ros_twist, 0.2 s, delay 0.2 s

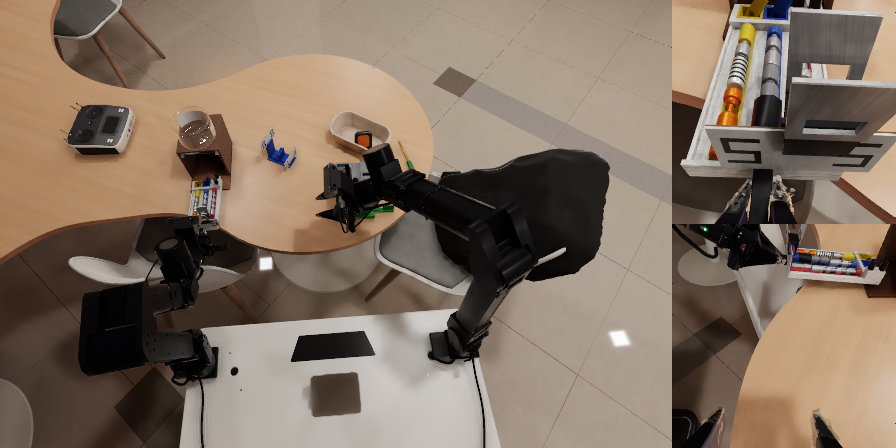R 317 4 159, 4 89 -46, 100 -5 -1, 44. L 322 330 44, 85 2 -52, 3 -100 0, 10. Camera -139 -7 927, 47 -2 -88, -7 -100 -1

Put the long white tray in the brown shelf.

right_twist: {linear: {x: 0.000, y: 0.000, z: 0.000}, angular: {x: 0.00, y: 0.00, z: 0.00}}
right_gripper: {position: 0.044}
left_twist: {linear: {x: 0.003, y: 0.002, z: 0.002}, angular: {x: 0.00, y: 0.00, z: 0.01}}
left_gripper: {position: 0.000}
